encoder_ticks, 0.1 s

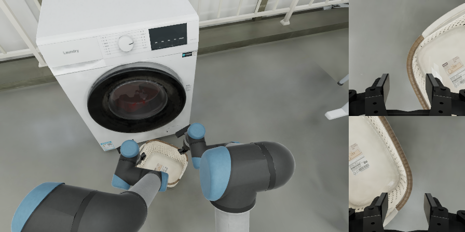R joints -188 -52 112 -160 -86 -24, 610 -181 234, 17 5 -98, 29 -96 0, 42. L joints -208 -51 109 -156 -83 -44, 611 116 229, 16 5 -99, 29 -96 0, 43. Camera 155 31 1273, 55 -17 -82, -29 -96 0
-91,1462,3325,228,1072,1769,42,-314,1473,3290,277,1104,1545,43

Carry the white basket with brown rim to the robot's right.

-90,1469,3322,224,1071,1771,42,-314,1476,3291,272,1103,1545,43
